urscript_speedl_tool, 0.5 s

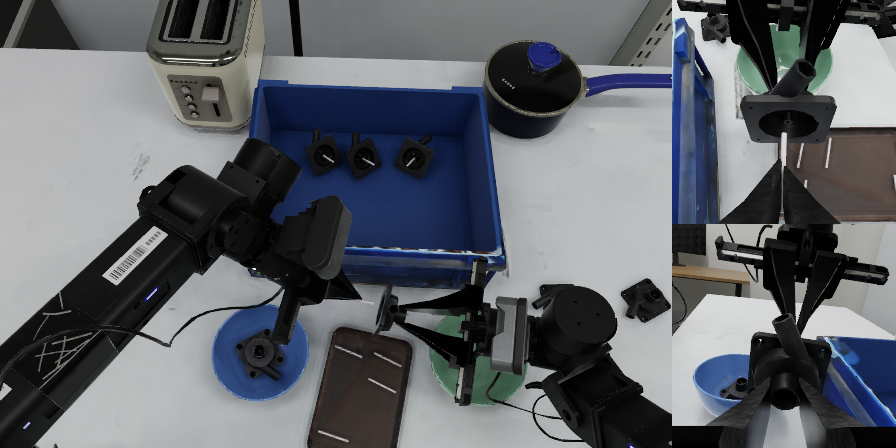R 83 616 183, -98 3 20, 20 -13 97, 18. L 13 599 204, 70 69 -18, -24 -1 -97, 1. Camera 776, 0 90 44, 100 0 0

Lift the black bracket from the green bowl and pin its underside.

speedl(in_tool([-0.001, -0.001, 0.000, 0.00, -0.01, 0.00]), a=5) # right
rq_move(255) # right
speedl(in_tool([0.007, 0.003, 0.013, 0.02, -0.33, 0.01]), a=5) # left
rq_move(255) # left
